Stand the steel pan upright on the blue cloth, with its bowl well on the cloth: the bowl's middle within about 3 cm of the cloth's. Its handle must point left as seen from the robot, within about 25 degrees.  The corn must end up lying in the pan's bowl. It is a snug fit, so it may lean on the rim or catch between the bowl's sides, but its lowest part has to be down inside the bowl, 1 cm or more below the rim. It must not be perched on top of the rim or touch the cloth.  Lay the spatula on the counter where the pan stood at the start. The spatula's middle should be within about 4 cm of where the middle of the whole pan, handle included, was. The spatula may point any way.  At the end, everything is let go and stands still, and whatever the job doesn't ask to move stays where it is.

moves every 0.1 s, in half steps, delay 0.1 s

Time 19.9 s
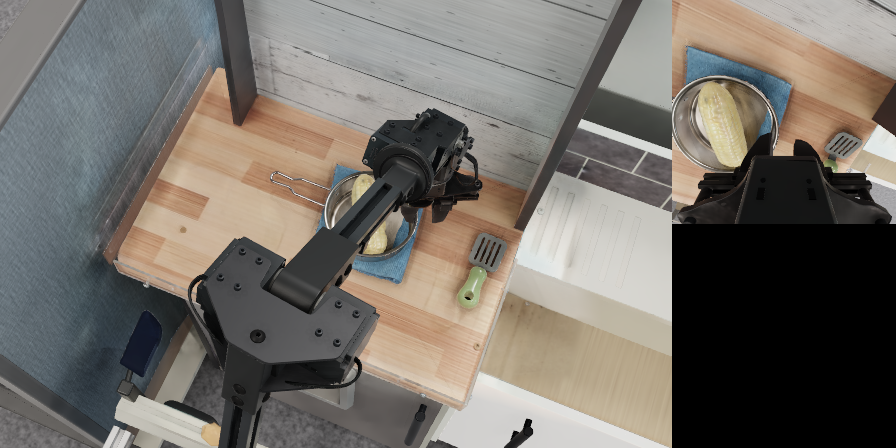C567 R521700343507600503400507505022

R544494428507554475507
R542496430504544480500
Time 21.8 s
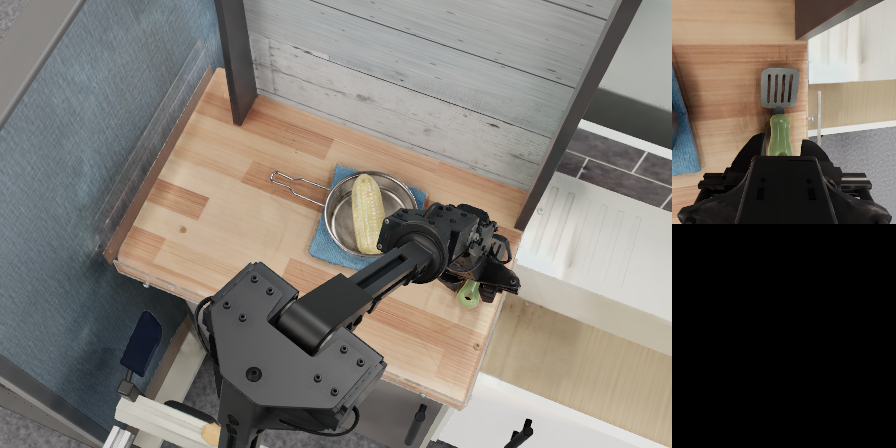C567 R535708327526597502412523542031

R498516500498500500468
R496508500498500500468
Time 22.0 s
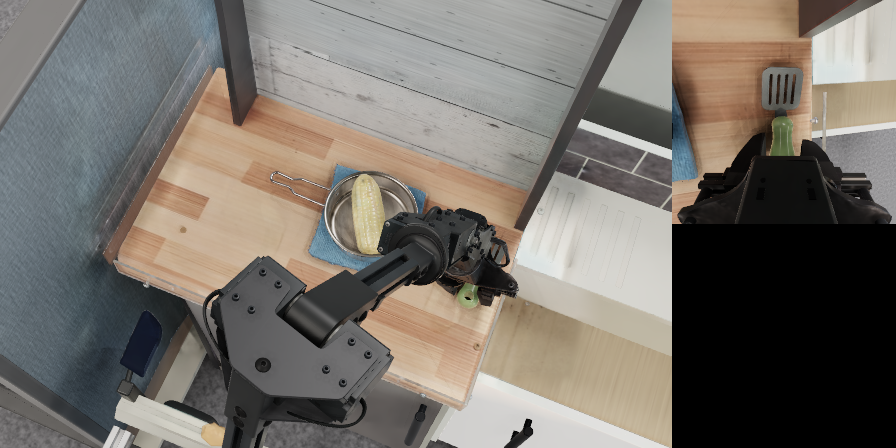C567 R535710327526597502412523542026

R496504500500502502479
R496502500500502502479
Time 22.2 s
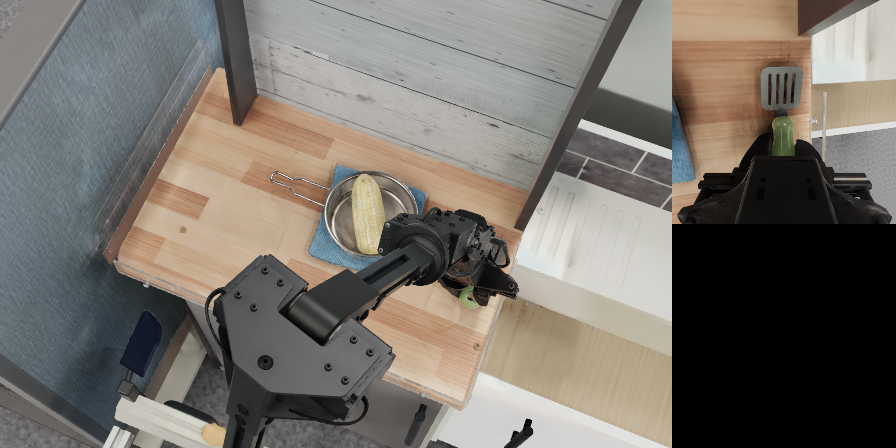C567 R535710327526596502412523542021

R496502500500500502479
R496484500
R498462500
R498446500
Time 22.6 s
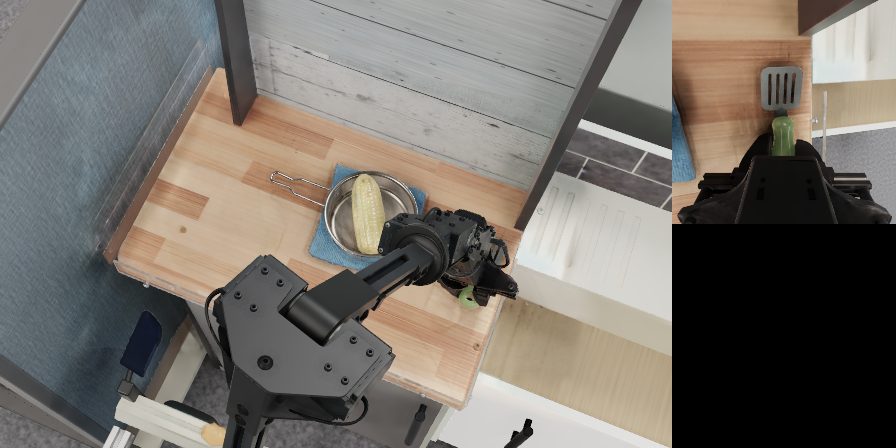C567 R534710326526597501412523542021

R500436502
R501456506
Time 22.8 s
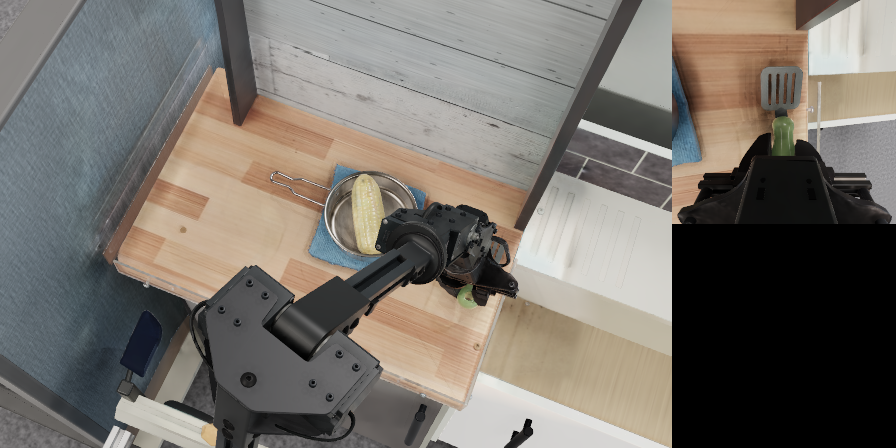C567 R534705326525597500412523541021

R501480506
R498494502
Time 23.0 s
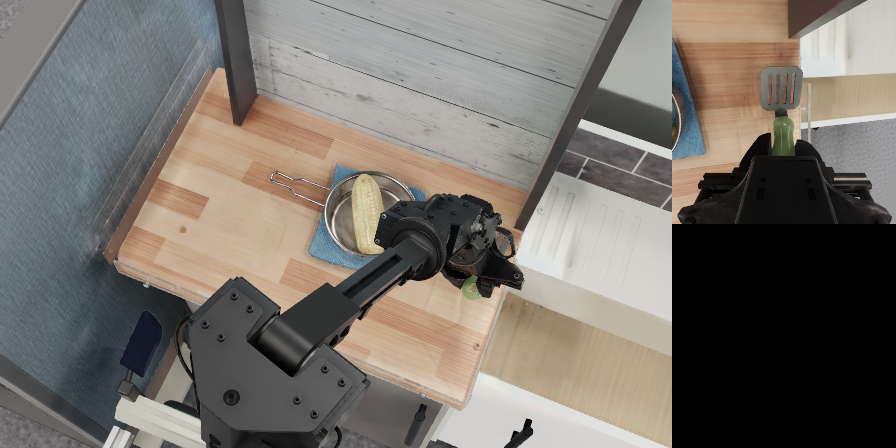C567 R534702326526597501412523542021

R500494502
R500494504
R500494502
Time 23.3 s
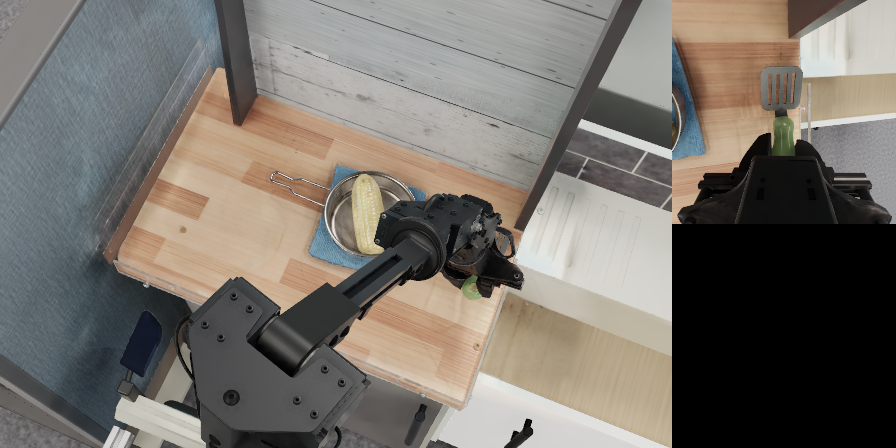C567 R534702326526597501412523542021

R500496502
hold
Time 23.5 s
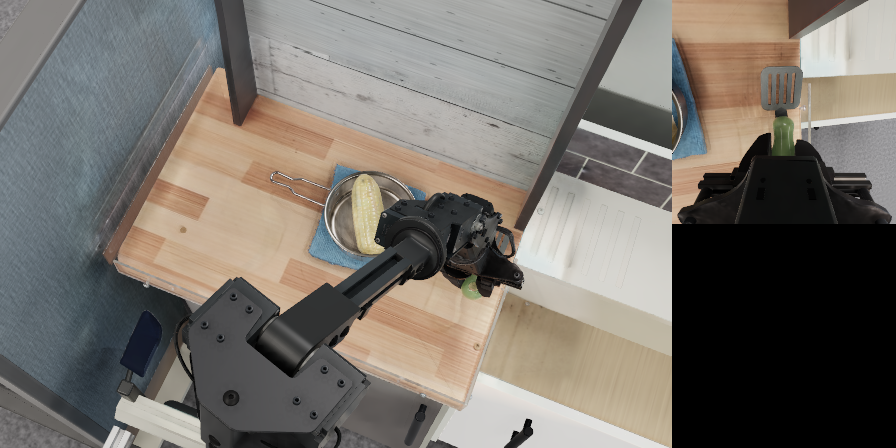C567 R534701326525597501412523542021

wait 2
R483480504
R465462504500496500490
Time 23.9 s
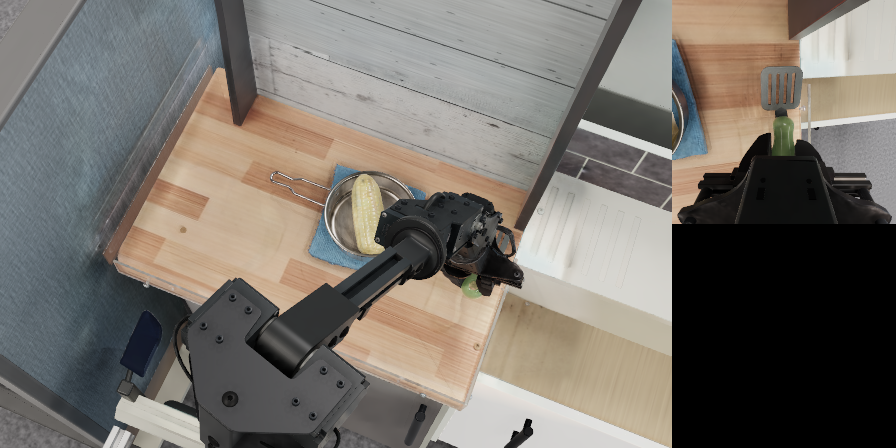C567 R534701326525597501412522542021

R426462512502490498490
R389476521502488498490
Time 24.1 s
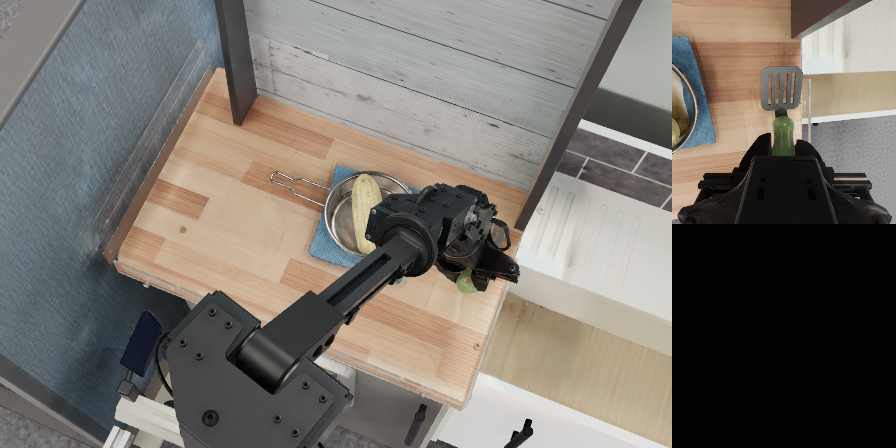C567 R531696327526597502412523542021

R367492522498482500490
R367498522498480500490
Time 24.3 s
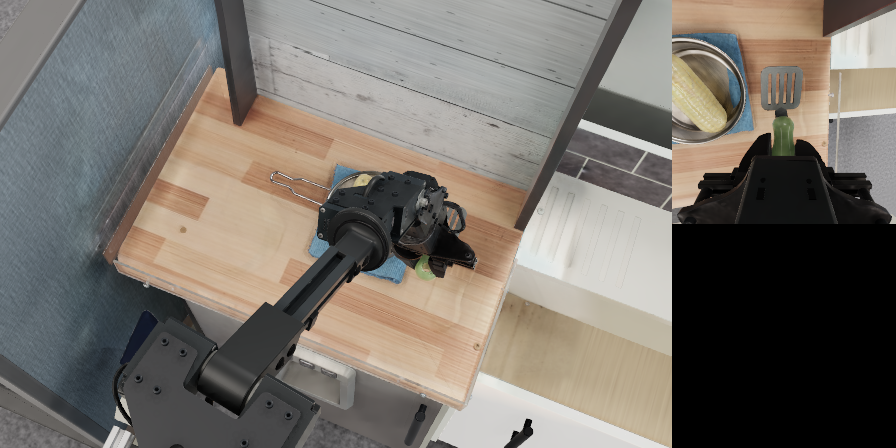C567 R519694329525597504411521540021

R365502520498478500490
R365502520496476498490
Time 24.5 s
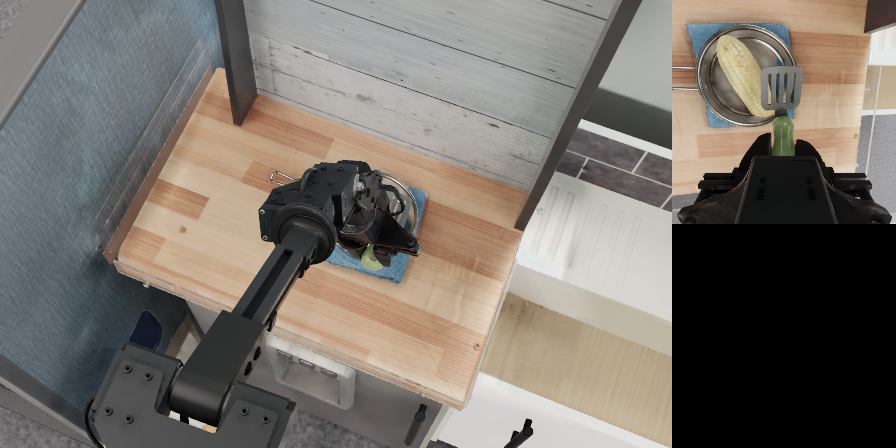C567 R506694332524597505409521536021

R363502520498476498490
R363504520498478498490
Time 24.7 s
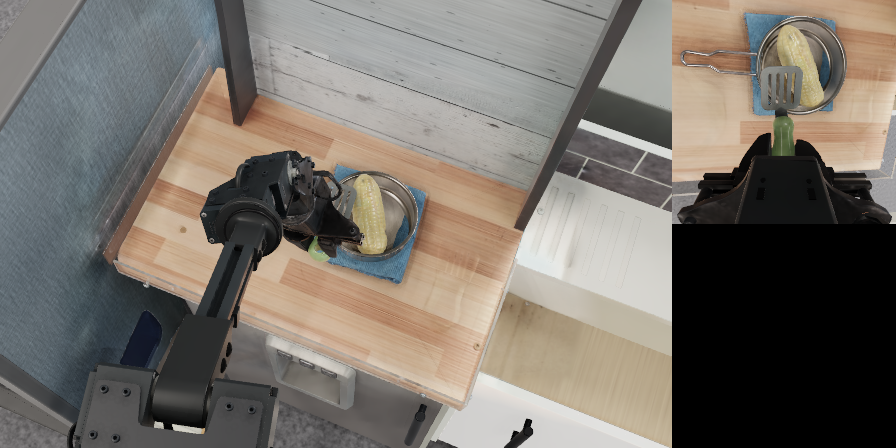C567 R492693334524597505407521531021

R367510518498480498490
R373516519498480498490
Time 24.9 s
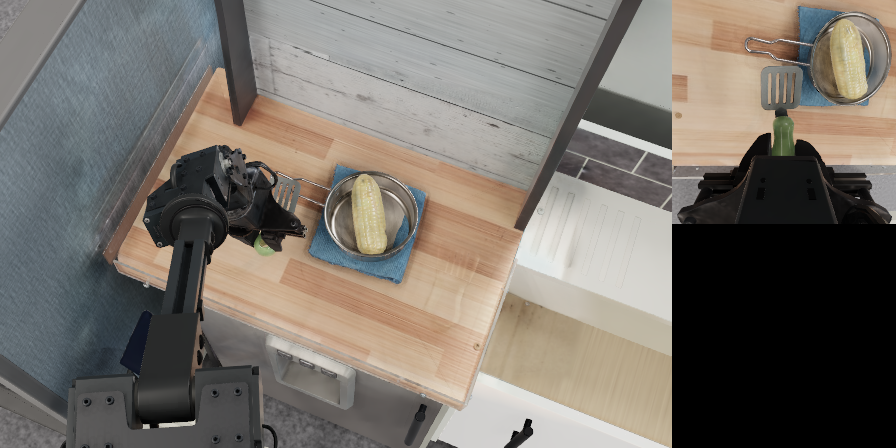C567 R479693335524597507406521527021

R398540513498484496490
R421560510498488496490
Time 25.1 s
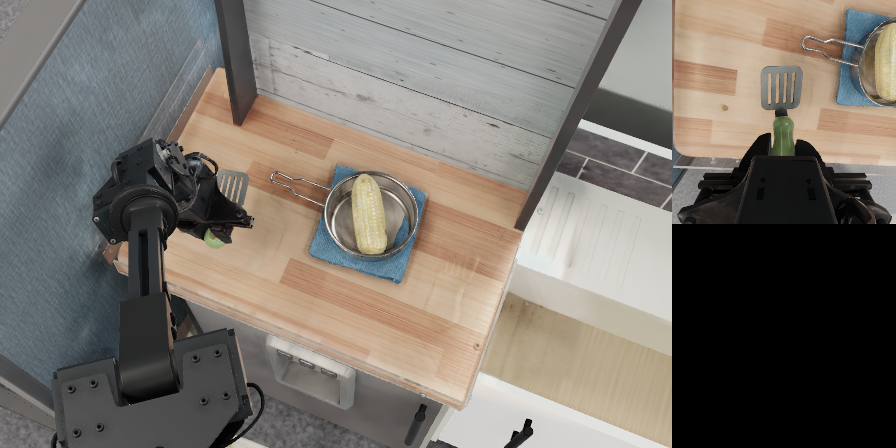C567 R467695337524597507405522522021

R455568503496492498490
R482566500
